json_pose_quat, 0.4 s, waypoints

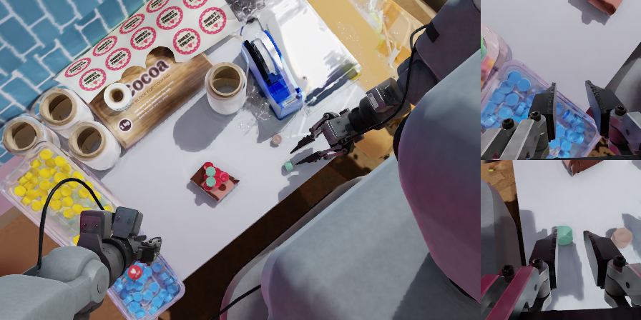R 197 -85 37, 18 80 -58, 98 -22 0, 26. L 238 248 122, 0 -31 -95, -71 -67 22, 27. Camera 101 143 1280, 13 -10 -99, -62 -78 0
{"right": {"position": [0.197, -0.085, 0.037], "rotation": [0.289, -0.693, -0.555, -0.359], "gripper": 0.026}, "left": {"position": [0.238, 0.248, 0.122], "rotation": [0.143, 0.913, -0.377, 0.060], "gripper": 0.027}}

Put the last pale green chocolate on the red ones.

{"right": {"position": [0.193, -0.078, 0.033], "rotation": [0.286, -0.695, -0.552, -0.361], "gripper": 0.034}, "left": {"position": [0.237, 0.248, 0.122], "rotation": [0.143, 0.914, -0.376, 0.060], "gripper": 0.026}}
